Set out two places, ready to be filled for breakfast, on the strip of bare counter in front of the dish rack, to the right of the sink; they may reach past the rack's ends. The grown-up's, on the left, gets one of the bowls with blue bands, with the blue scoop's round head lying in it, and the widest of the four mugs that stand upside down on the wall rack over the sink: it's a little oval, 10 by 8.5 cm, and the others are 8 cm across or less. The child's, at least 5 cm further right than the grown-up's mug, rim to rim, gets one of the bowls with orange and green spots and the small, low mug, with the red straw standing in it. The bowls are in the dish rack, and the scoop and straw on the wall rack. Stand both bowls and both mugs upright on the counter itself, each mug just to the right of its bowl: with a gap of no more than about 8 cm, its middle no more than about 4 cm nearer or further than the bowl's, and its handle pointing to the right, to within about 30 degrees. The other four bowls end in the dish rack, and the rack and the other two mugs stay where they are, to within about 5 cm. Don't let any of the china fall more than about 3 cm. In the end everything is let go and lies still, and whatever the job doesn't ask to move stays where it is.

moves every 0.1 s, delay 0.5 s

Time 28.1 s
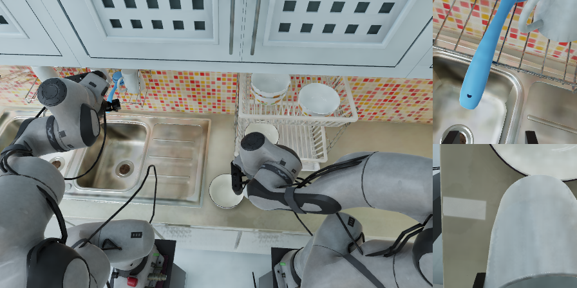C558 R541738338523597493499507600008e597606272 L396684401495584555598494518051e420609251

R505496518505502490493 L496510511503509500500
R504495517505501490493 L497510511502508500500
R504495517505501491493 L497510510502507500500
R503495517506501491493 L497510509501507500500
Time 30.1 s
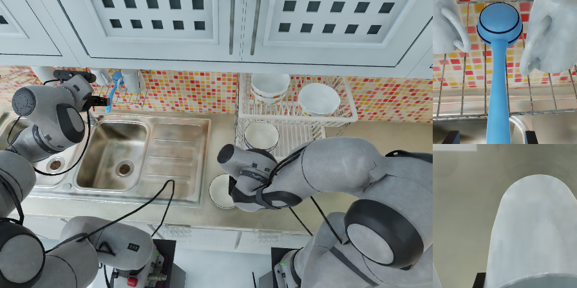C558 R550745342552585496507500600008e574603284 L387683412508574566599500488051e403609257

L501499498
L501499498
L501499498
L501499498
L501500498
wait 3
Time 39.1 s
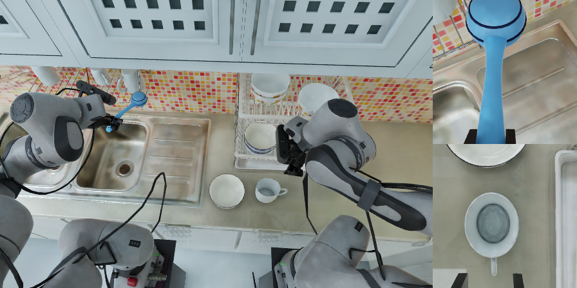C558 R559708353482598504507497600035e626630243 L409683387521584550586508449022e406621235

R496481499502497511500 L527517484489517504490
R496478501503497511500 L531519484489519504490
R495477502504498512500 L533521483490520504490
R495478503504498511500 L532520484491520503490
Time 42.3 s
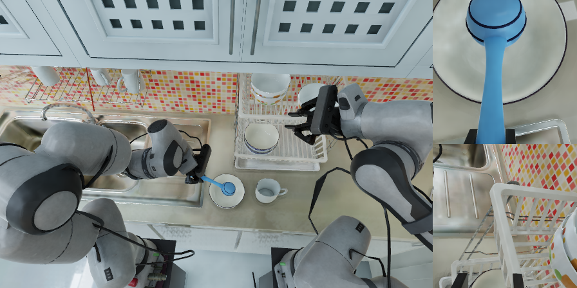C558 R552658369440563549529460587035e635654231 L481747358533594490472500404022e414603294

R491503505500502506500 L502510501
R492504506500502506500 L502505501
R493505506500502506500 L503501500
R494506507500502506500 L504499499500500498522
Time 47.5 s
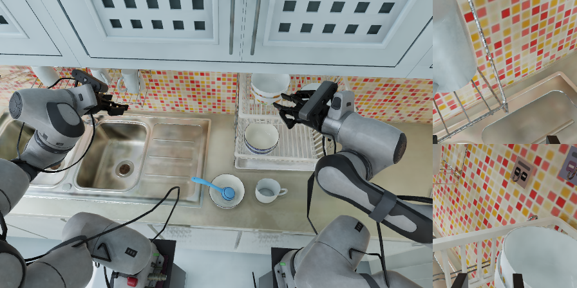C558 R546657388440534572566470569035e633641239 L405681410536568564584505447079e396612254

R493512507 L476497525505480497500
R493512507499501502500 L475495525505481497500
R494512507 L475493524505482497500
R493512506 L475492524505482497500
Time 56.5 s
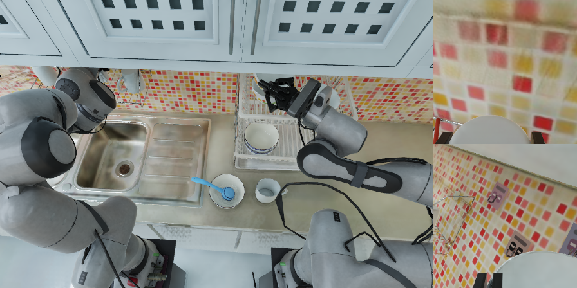C558 R533655406424497564559457568007e650659285 L371680458482548586598499521059e400609308

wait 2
R507497486500498495493 L502500494500503500490
R512495472501496490493 L504500488501506500490
R517493460501494485493 L505501482501508500490
R521491450502493484493 L504504477501508498490
R522491444502492484493 L506505475502508497490
R520490442503491485493 L510504476502508497490
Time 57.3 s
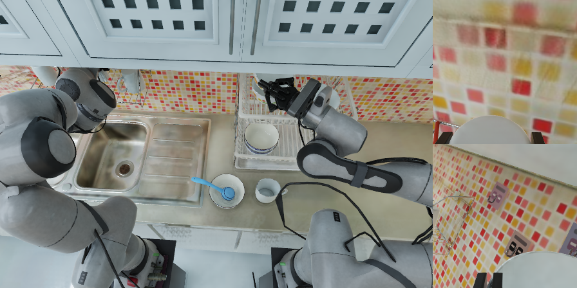C558 R533655406424497564559458569007e651659283 L371679459482547587598500520059e399609308

R518489442503490485493 L513504476502509498490
R517488442504490485493e497547449 L514503476502510498490
R516488443504489486493e493537453 L514504475501510498490
R516491443504489486493 L514504475501510498490
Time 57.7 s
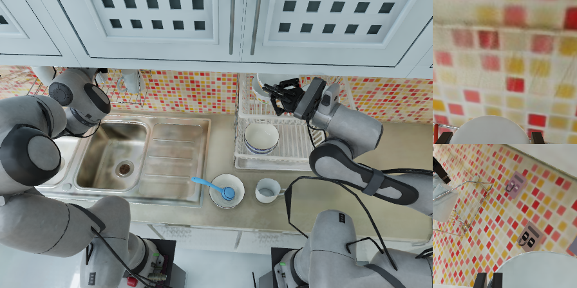C558 R537653398422510561549451572007e652662270 L372677455488545588599502513059e393609302

R517495444503489485493 L515505474501511498490
R518497445503489486493e486521458 L517506475500512498490
R520503448502489489493e483522457 L518506474500512498490
R524508451502489491493 L519506474500513498490
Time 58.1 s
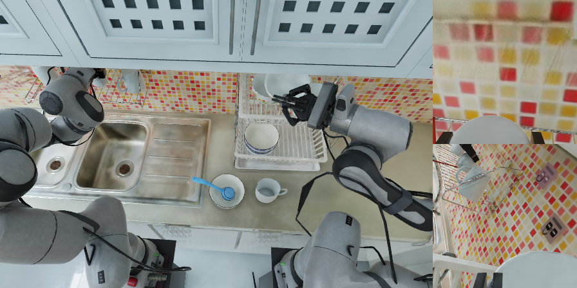C558 R543651384421525556535444575007e651673254 L373677450495543590600501505059e385612295

R526514454501490493493 L519505474500513498490
R525519457501490497493e472521451 L520505474500513498490
R525522459500490500493e466517448 L520504473500513498490
R524526463500491501493 L521504474500513498490
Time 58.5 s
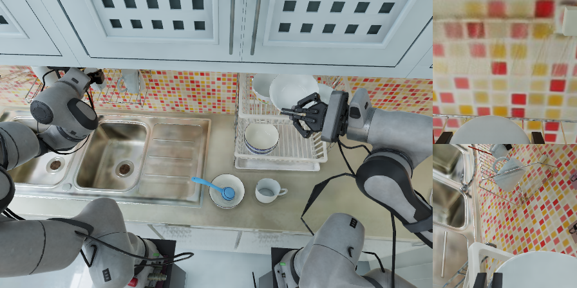C558 R547650369421538549520440578007e647678242 L374676444502540591600501498059e377616286

R523532466500491503493 L521504473500513498490
R521534468499491505493e461514458 L522504473500513498490
R518534469499491507493e462513462 L522503473500513498490
R518533470499491508493 L523503473500513498490
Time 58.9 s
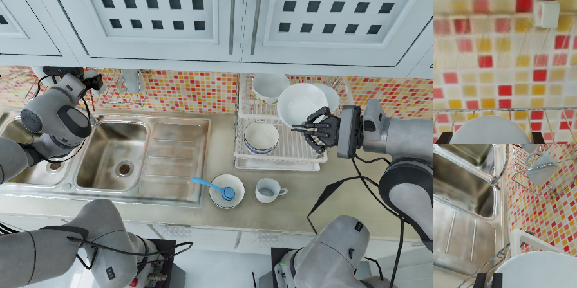C558 R554654357421545542509441580007e641681229 L375676438510538592599501488059e369621277

R518534471499491508493 L523502473500513498490
R517533471499491508493e465496473 L524502473500513498490
R517532471499491508493e465487475 L525502473500513498490
R518533472499492507493 L525502473500513498490
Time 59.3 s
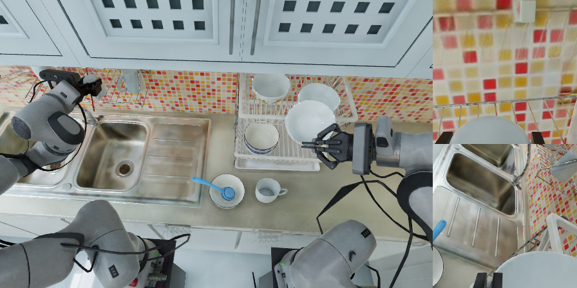C558 R562664348419547535504444583007e630683216 L377676433519537591598501479059e364628269

R520535473498492506493 L526503474500513497490
R521535474498492507493e473467486 L526503474500513497490
R522536474498492507493e478461491 L527503474500513497490
R523537475498492507493 L526503474500513497490
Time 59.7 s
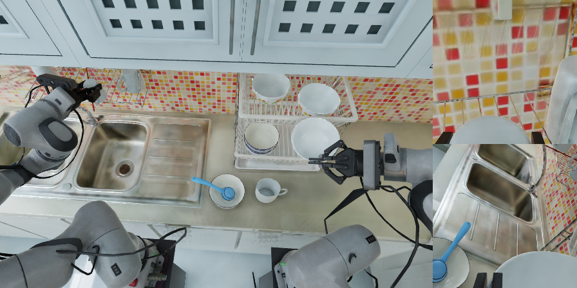C558 R569675341415544528502447585007e620685208 L379676427528535589595500470059e359636260

R522539478497493506493 L526504473500513497490
R521541480497494506493e497464505 L526504473500513496490
R520542482497494505493e503470507 L526505473500513496490
R517545486497495505493 L526506474500513496490
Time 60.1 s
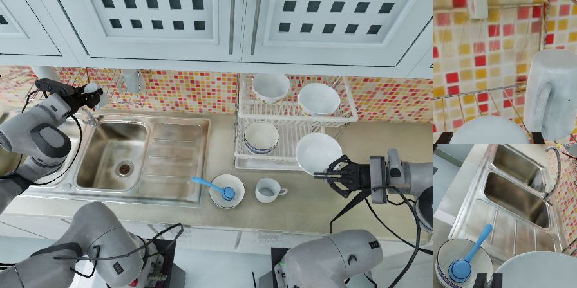C558 R574685333411541522499450587007e612680203 L381677421537533587592499461059e357644253

R515547489497496504493 L526506474500513496490
R512547493497496504493 L526506474500513497490
R509547499498496504493 L526505474500513497490
R507547505498497503493 L525505473500513497490
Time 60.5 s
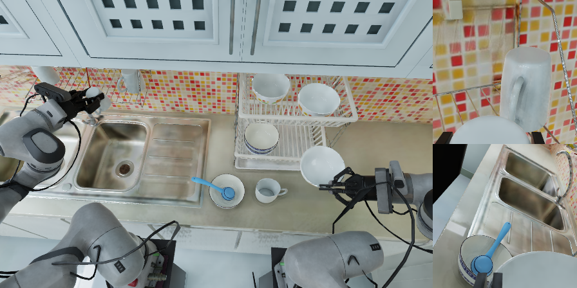C558 R581697328409537517498454589007e608671202 L385677416546531583588497453059e356652247

R506547509499498503493 L525505473500513496490
R505548510499499503493 L525505473500513496490
R504548510499499503493 L526504473501513496490
R503548510498500503493 L526504473501513496490
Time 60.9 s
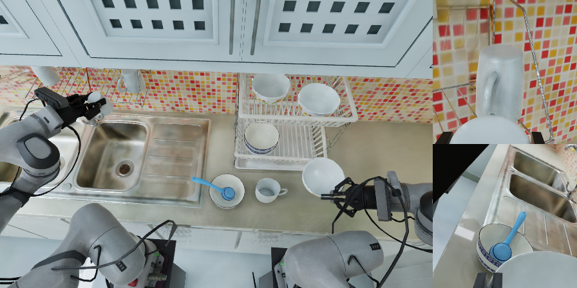C558 R586710326408536514498459591007e610665205 L388677411554528579583495445059e355660243

R503548510 L527504473501512496490
R502548510498500502493 L527503473500512495490e508512487
R502548510 L527503473500512495490e508507488
R502548509498500502493 L527503473500513495490
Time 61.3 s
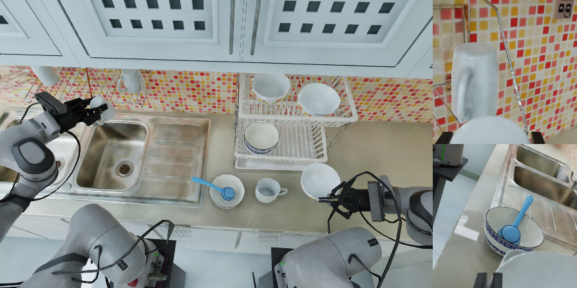C558 R589724328407535514499463593007e618665209 L391678405562526574578494437059e355667239

R501547509 L527504473500512496490
R501545509499499502493 L527504474500512495490
R499538508 L526503475501511495490e508497491
R497531507501499503493 L525502477501511495490e508493492
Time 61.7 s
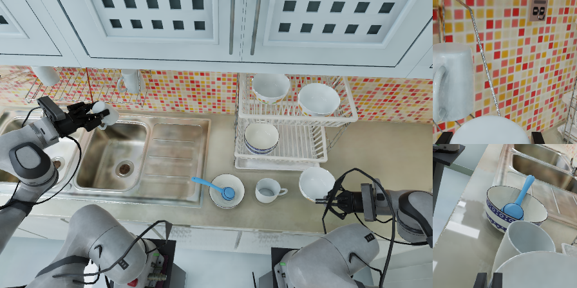C558 R591738332408535515502467594007e626667215 L394679400569522569572493431059e356673237

R495526505502499503493 L525502476500511495490
R493523503503499503493 L526505475499511496490
R493516502503499503493 L527506475499511495490
R492509502503499503493 L527506474500512495490e508489493
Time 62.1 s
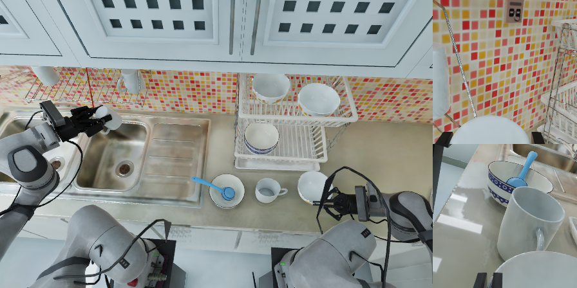C558 R593752334408536515504471596007e633670221 L398680396575519563565492425059e357675235

R492505502503498503493 L528504474501512494490e508488493
R492504501503498503493 L527503473501512494490
R492504500503498503530 L527506474499511495490
R492503500503498503530 L527507474499511495490
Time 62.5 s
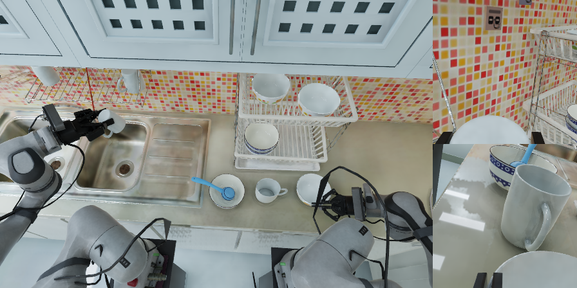C558 R594759335408537514504472596007e636672224 L401681392580514558560492420059e358676234

R495489495502498503529 L526506475499511495490e507482495
R500475490501499502519 L525504475500510495490e507480496
R504466486501499501511 L523504477499509495490
R493462488499499501540 L523507477499509496490
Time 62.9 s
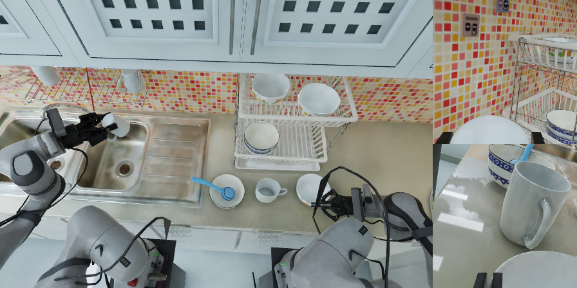C558 R594760336408536515504472596007e637674224 L405681387585508552552491415059e358677233

R477463490496498502540 L525508475499510496490
R460471493493497503540 L526507474499511495490e505480498
R451479496491496504540 L527505474499511494490e504480499
R448484499491496503532 L526505474499511494490
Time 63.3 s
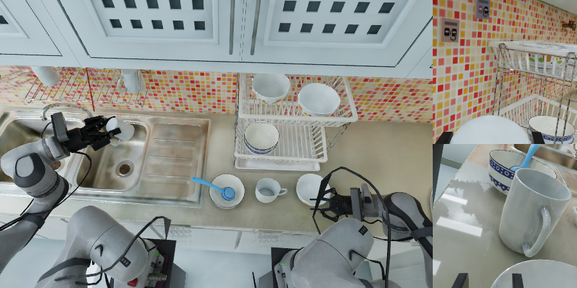C558 R593758336407534514503469595035e636675224 L409682384589502546546491412059e358678233

R448488503491497503523 L527507474499511494490
R448490505491497503514 L527506475500511494490
R448491505490497503506 L527505475500511493490e500482503
R448492505490498504500 L527503476501511493490e499481505
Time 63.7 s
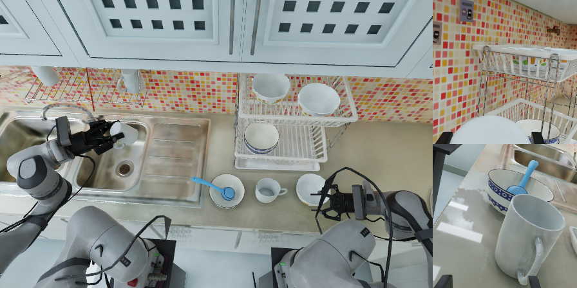C558 R588750335406532512501469595061e634674221 L413684380591498541541491409059e359677232

R448492505490498504500 L527503476500511493490
R448492505491498504500 L527504477500512493490
R448491506491498504500 L527504477500512493490
R448490507491498505500 L526503477500512493490e495484509
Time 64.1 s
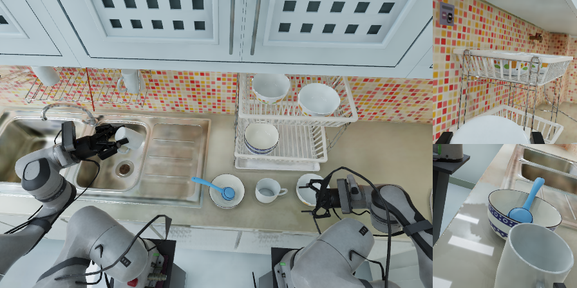C558 R574747337405530505497474597088e637674225 L417686376594493535534491406059e359677232

R448490507491498505500 L526502476501511492490e495484509
R448490507491498505500 L525501476501511492490
R448490507491498505500 L525502475500511493490
R448489507491498505500 L524501475500511493490
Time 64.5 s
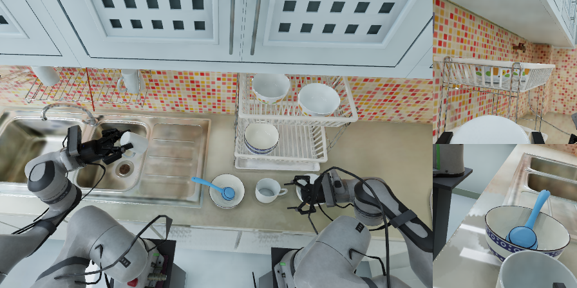C558 R560745339404527500494480598088e643675233 L422688372595487528528492404059e358677233

R449489507491498505500 L524501475501511493490
R449490507490497505500 L524500475501511492490
R449490507490497504500e510512556 L524500475501511492490e492486513
R450490507490498504500e507510558 L524500475501511492490e492485514
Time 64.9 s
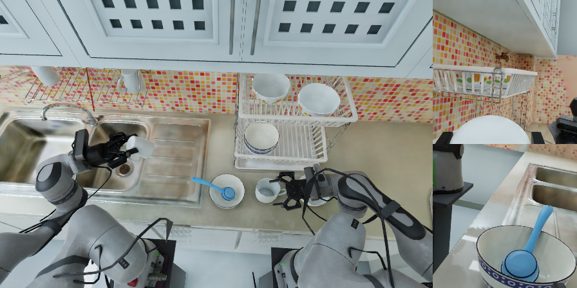C558 R545744342403524494491485598088e648679243 L427690368596481521520493402059e356678236

R451490507490498503500 L523499475501511492490
R453489506490498503500 L522499475501511492490
R455487506490498502500 L521498475501511492490
R456482507489499502500e496503553 L521498474502511492490
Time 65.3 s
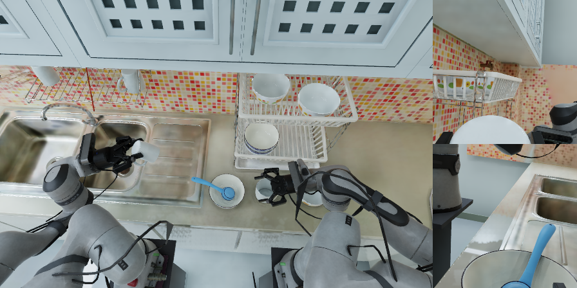C558 R531741345402519489487490599088e653684257 L432692365596475515514494401059e354679238

R457478507489500502500e494499552 L520497474502511492490e490488517
R458475505489500500500 L519497475502511492490e490488518
R459474503489500498500 L518497475502511493490
R470479501491501498500 L513496479501509494490
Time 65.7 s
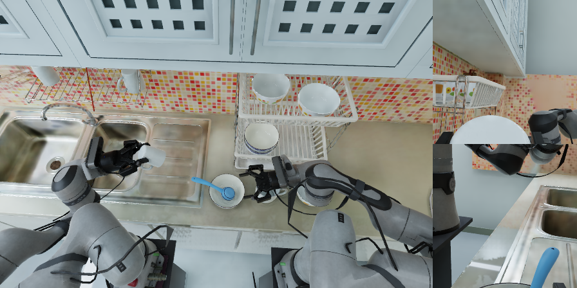C558 R516738347402515485484496599088e655688273 L437694361595469508507496400059e352680242

R471475498490502498500 L510496480501509494490
R472471496489503498500e492485527 L508495480501508494490
R469465495488503498500e490482530 L508495479501508494490e493486515
R476474494491502498500 L506494482501507495490e494483513
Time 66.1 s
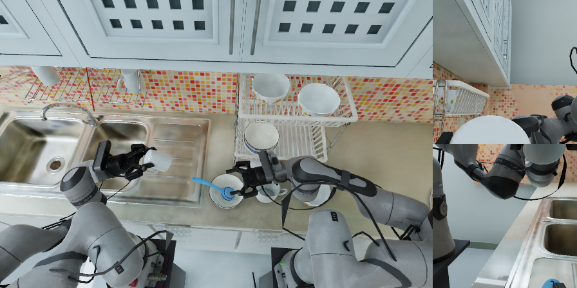C558 R503732349402510483483504598088e654690288 L442695357593463501500498400059e349681246

R475476493491501496500 L507494482501508495490
R474476492490502496500 L507494482500508495490
R472472492489502495500 L507495481500508494490
R476476491490502496500 L505494482500507495490
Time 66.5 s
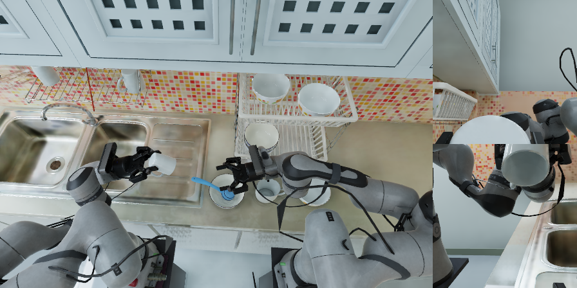C558 R493725350402509483484512598088e651689298 L446696355592460497496500400059e347682249

R477479491491501496500 L504494483500507495490e494483515
R481483492492502496500e488478521 L503493483500507495490e495483514
R484485493493502496500e489478519 L502492484500507495490
R486488493494501495500 L502492485500506495490
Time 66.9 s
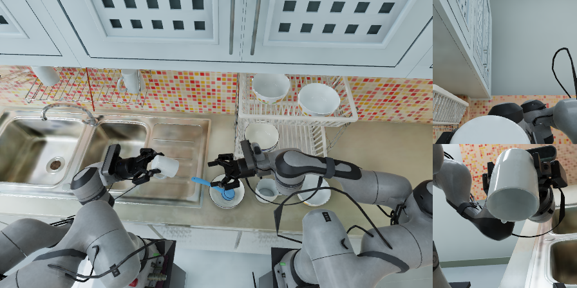C558 R485716350402508484486520597088e649687306 L448697353590458493493501400059e346683252

R489493492495500495500 L501492486500506496490
R491496492496500495500 L500491486500505496490
R493498493496501495500 L499490486500505496490e497480510
R494499494496501495500 L499490486499505496490e497479510
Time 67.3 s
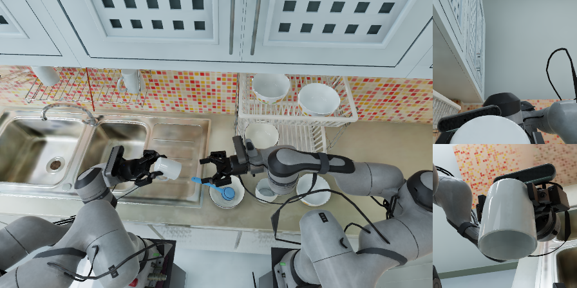C558 R478709350401507485488527595088e645685314 L450698351589456490490502401059e345683255

R494499493496501495500 L499491486499505496490
R494499493497500495500 L499492486499505496490
R495500493498500495500 L498491487499505496490
R497502493498500495500 L497490488499505497490
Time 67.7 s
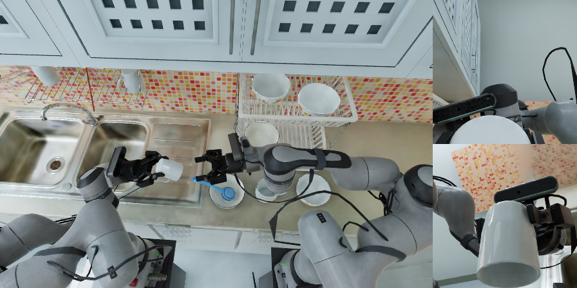C558 R474704349401507486488531594088e643683318 L452699350588455488488503401059e344683257

R498505494498500496500 L497490488499504497490
R500506494499500496500 L497489488499504497490
R500506494499500496500 L498492490499504498490
R500506494499500496500 L499495492
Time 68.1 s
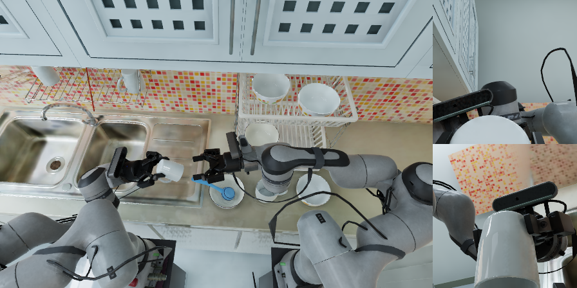C558 R472702349401507486489534594088e642683320 L452699349588454487488504401059e344682258

R500505494499500496500 L501497495
R500504495500500497500 L501498498
R500502497 L502498499
R501501498 L501498500
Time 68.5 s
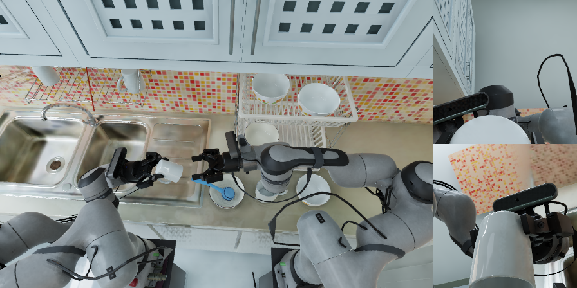C558 R472702349401507486489534593088e641682320 L451697348586452486486503401059e343681259

hold
hold
R500498501
R500498501
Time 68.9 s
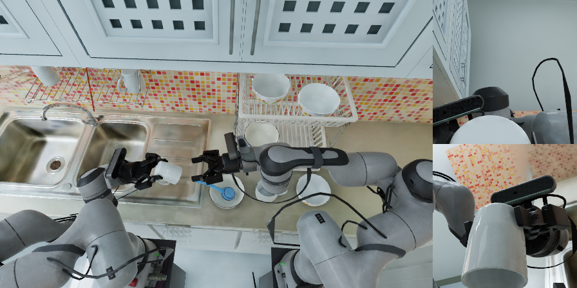C558 R472703348401510486490535593088e641680321 L451697347586451484483503401059e343678260

R500498501
R500498501
R500498501
R500498501
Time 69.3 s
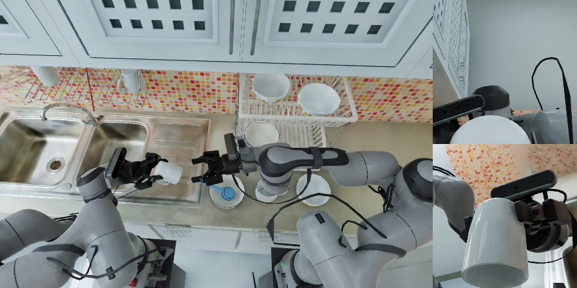C558 R472703348402511486491535593088e640678321 L451697346586452484483503402059e343678261

R500498501
R488500499
R477501496499500502500
R477502496
R472503494
R473505497499500502500
R475506499
R479506499
R482505500
R485505501
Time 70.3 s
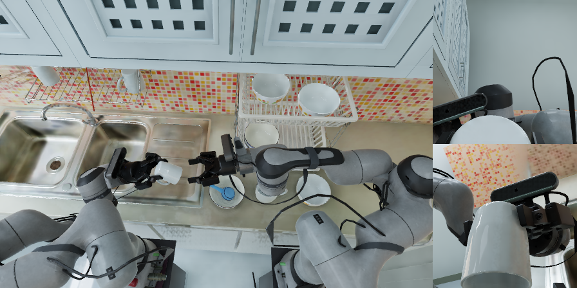C558 R468703346401510487491535593088e638680325 L451697346586452484483503401059e343678260

R486505501501500502500
R487505501 L501502501
R486505500 L501502501
R486505500
